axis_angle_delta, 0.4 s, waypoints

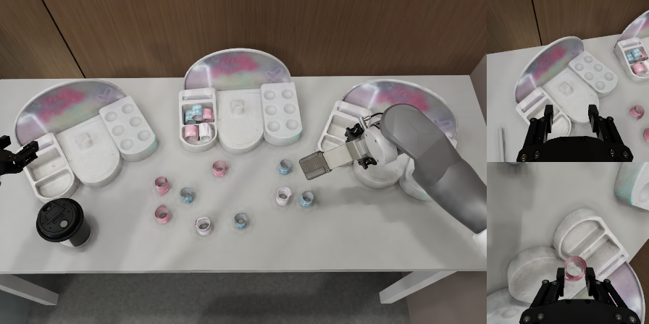R 542 -256 86, 44 -2 -90, 82 41 39, 27. L 479 368 230, 81 -17 -56, -21 -98 -1, 46. Camera 122 -23 833, 46 0 -89, -1 -100 -1

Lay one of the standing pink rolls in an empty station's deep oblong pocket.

right position: 5.1 -0.8 -0.8; rotation: -0.71 0.01 0.70 39.5; gripper: 1.5
left position: 0.0 0.0 0.0; rotation: 0.47 -0.83 0.29 0.1; gripper: 4.5
